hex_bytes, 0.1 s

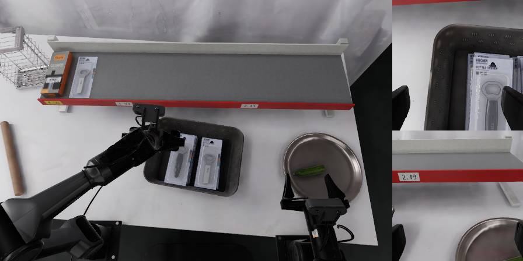R 289 701 162, 1 20 98, 100 -1 0, 98. L -116 702 287, 5 88 47, 99 0 -11, 83. Camera 881, -1 92 40, 100 1 0

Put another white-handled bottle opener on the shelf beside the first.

8008008008008008000007A68A97EE80080A80E242
